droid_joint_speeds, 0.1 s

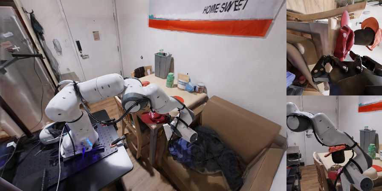R joints -30 71 2 -74 60 100 -65, 626 -85 51, 16 90 -41, -7 42 90, 70. Camera 68 -603 819, 44 70 -57, 85 -53 0

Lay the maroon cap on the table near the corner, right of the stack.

[-0.01, 0.01, -0.01, 0.03, -0.01, -0.03, 0.01, 0.21]
